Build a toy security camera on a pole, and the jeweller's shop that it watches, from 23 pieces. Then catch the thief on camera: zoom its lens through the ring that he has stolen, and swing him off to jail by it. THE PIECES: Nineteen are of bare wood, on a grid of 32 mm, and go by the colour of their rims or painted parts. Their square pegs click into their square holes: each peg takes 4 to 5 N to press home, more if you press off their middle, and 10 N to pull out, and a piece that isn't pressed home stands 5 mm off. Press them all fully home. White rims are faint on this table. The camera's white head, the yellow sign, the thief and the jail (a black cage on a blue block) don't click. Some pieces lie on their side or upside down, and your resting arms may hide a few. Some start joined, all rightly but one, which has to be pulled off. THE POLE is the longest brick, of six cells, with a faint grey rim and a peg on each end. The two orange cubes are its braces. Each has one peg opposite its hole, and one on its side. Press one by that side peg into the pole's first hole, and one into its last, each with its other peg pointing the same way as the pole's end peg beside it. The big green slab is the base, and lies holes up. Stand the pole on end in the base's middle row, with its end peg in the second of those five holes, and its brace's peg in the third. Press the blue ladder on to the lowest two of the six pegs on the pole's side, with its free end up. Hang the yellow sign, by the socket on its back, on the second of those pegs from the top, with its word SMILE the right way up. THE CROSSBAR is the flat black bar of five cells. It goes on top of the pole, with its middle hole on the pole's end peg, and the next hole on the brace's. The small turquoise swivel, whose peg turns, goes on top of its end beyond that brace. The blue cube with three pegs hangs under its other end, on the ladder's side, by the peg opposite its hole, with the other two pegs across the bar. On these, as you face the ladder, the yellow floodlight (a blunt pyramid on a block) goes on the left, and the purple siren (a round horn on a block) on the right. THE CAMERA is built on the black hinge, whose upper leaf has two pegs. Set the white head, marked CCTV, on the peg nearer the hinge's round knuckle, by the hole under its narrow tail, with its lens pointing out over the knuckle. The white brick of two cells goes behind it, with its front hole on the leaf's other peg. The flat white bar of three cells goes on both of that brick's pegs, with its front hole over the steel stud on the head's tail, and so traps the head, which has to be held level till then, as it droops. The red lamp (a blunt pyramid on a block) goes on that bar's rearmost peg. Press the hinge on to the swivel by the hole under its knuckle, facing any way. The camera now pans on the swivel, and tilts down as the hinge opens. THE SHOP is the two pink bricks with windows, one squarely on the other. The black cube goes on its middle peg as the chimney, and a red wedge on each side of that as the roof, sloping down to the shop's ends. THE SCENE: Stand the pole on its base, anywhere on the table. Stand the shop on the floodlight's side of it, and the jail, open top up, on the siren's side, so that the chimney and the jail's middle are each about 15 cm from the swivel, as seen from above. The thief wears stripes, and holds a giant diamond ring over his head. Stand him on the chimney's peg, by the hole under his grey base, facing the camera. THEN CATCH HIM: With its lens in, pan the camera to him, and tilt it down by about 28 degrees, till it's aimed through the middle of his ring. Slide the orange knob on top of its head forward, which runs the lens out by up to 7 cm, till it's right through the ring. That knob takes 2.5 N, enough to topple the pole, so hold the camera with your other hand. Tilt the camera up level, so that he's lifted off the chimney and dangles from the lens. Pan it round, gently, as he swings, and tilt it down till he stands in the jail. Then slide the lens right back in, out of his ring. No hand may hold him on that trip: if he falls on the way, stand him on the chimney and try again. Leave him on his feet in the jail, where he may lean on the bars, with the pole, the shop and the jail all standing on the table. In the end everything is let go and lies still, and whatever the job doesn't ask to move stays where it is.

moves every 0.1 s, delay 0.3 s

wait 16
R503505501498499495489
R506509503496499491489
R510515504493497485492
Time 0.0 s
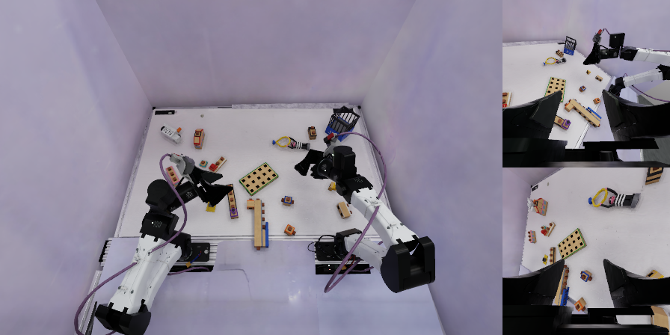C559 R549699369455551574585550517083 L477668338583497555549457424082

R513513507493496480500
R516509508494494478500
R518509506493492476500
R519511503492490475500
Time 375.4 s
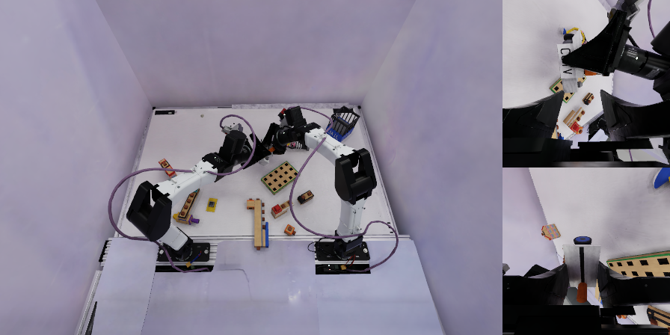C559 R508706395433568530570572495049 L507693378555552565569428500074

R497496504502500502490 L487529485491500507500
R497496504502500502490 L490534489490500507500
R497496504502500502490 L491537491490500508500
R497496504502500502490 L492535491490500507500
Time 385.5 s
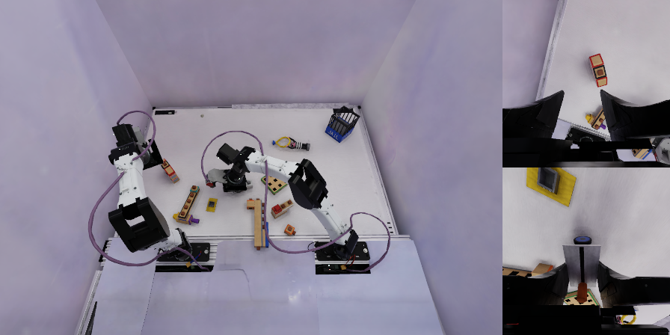C559 R478733361463593493474497597049 L393698370476583550590501543074

R510510495497500495490
R510510495497500495490
R510510495497500495490
R510510495497500495490
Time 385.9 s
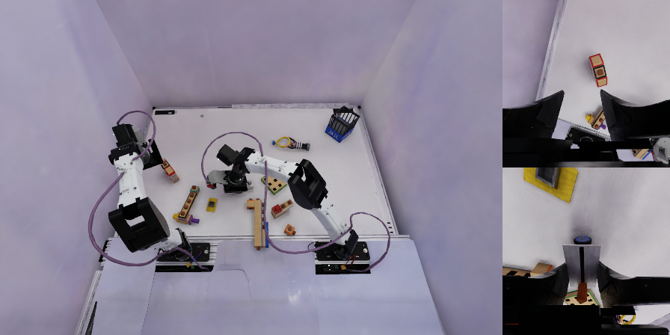C559 R479734361465593493473497596049 L393698370476583550590501543074

R510510495497500495490
R510510495497500495490
R510510496497500495490
R509509496498500496490
R504505498499500498490
R500500500500500500490
R500500500500500500534
R500501500500500500534
R501501500500500500532
hold
R498496501
R497495502
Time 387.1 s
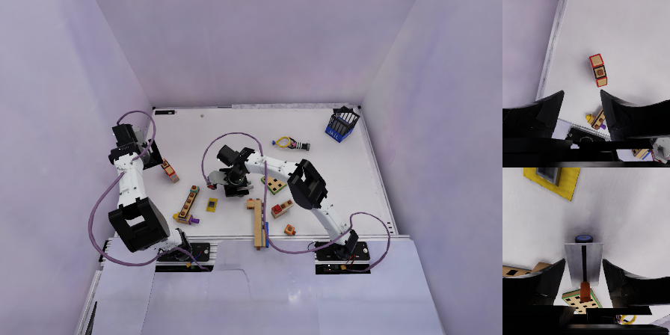C559 R480735360467594492473498596080 L393698370476583550590501543074

R496495502
R496491501501501501500
R496487500500501501500
R495483498500501500500
R493479498500501500500
R489474499
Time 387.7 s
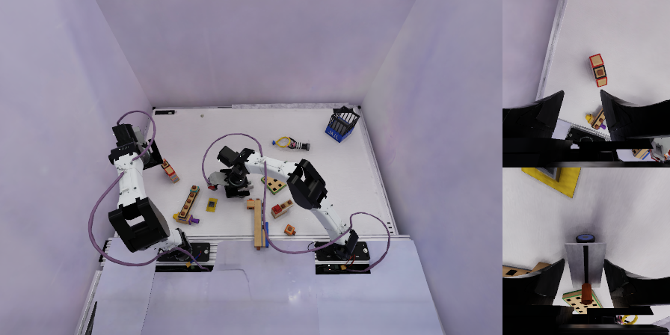C559 R481736359468594492472499596082 L393698370476583550590501543074

R488472499
R488471499
R489471498501502501500
R490467498502502500500
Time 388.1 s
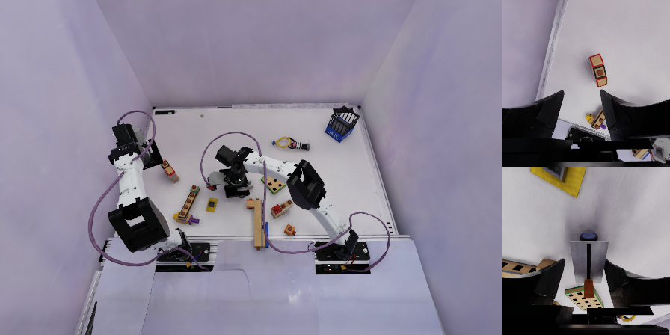C559 R481734359471595491472501596082 L393698370476583550590501543074

R491463498502503499500
R508458492505501494490
R526455486507500489490
R542462482508499486492
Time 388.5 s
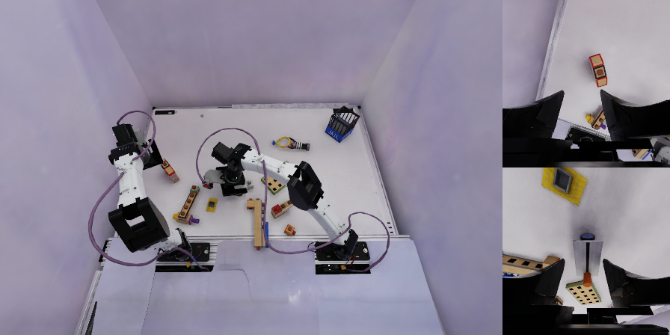C559 R478726358471595491470500596082 L393698370476583550590501543074

R548459482509497487500
R545456486509497491500
R543456489510496494500
R542462489509495494500
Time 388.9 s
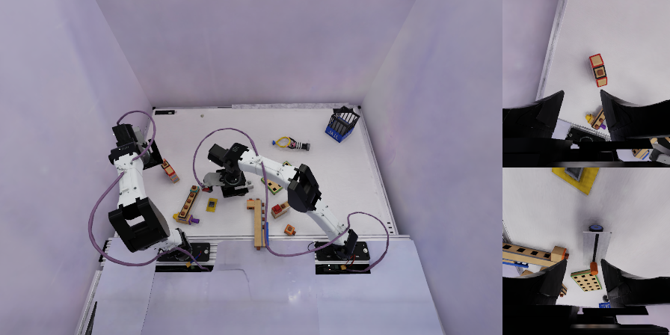C559 R484723354485599494468501595073 L393698370476583550590501543074

R545469486508494492500
R543471486508493493500
R543472486508493493500
R541473488508494494500
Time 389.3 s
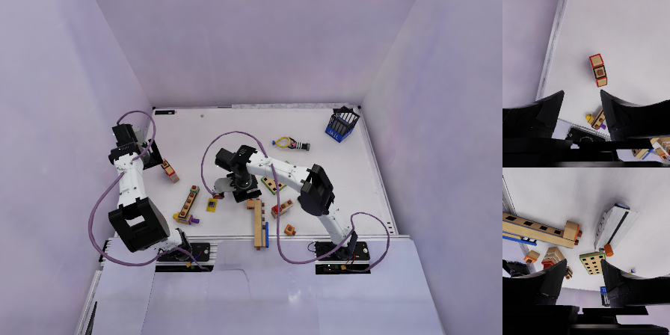C559 R498716349497600499464500593072 L393698370476583550590501543074

R542474489508494494500
R543476489508493494500
R537479491507494495500
R537481491507494494500
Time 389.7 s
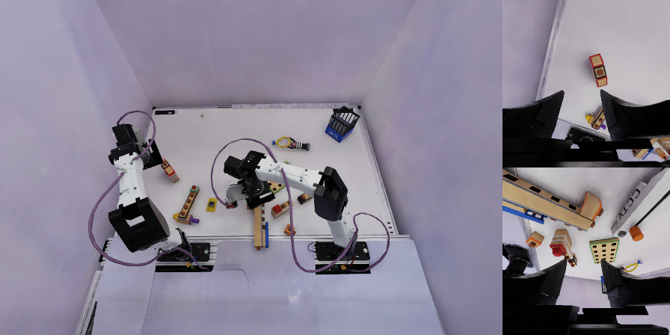C559 R511713344509600502458502591072 L393698370476583550590501543074

R535484493507494494500
R530487494506495495500
R523493496505496497500
R516498497505497499500
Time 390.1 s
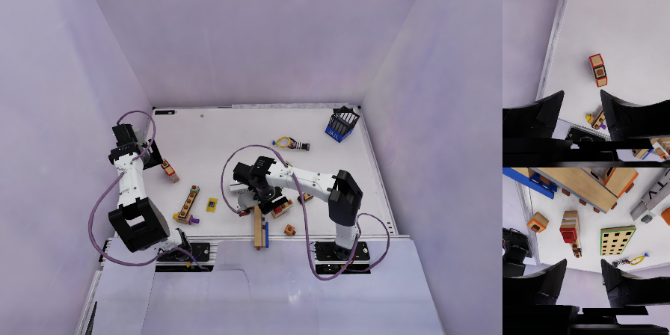C559 R523711340518598507452503588072 L393698370476583550590501543074

R512500498505497500500
R503502500505498503500
R497501503505499505500
R494500504505499506500
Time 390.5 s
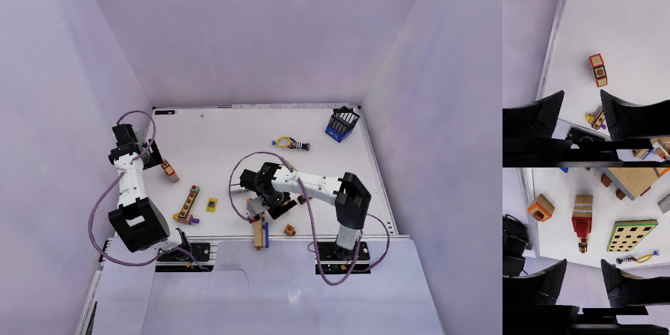C559 R531712338526596508449506586072 L393698370476583550590501543074

R494500503505499506500
R495498503505499506500
R495498503505500505500
R495498503505500506500
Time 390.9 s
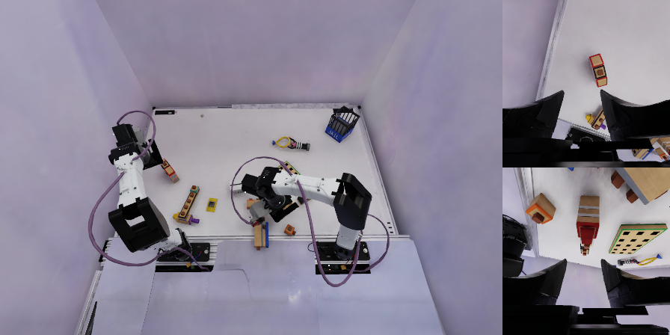C559 R533716337527596509448507585072 L393698370476583550590501543074

R494499503504500506500
R495498502504500505500
R494495503504500505500
R494493503504500505500
